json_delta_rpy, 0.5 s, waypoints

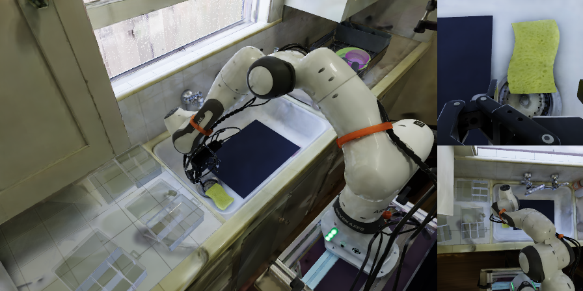R 505 113 -100, -46 -14 -87, -6 99 -13, 88. Camera -49 565 868, 51 -46 -73, -67 -74 0

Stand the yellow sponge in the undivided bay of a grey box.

{"arm": {"position": {"x": -21.0, "y": -5.4, "z": -49.8}, "rotation": {"roll": 0.0, "pitch": 0.1, "yaw": -0.1}}}
